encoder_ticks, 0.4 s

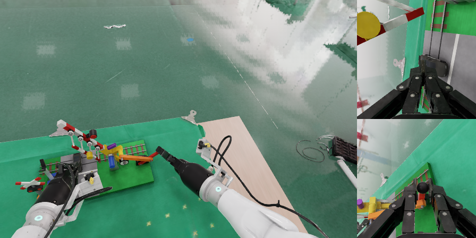R joints 48 -59 -52 55 16 -11 -4, 600 -142 92, 82 39 -42, -12 -61 -79, 18. L joints -69 69 101 -67 26 -45 54, 617 137 73, 83 -12 -55, -56 -11 -82, 0. Camera 231 -48 742, 59 -23 -77, -24 -97 9
2595,1372,1454,2671,2225,1923,2000,18,1262,2831,3201,1287,2349,1540,2666,0

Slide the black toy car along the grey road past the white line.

2595,1372,1454,2671,2225,1923,2000,12,1179,2927,3230,1490,2133,1658,2812,0
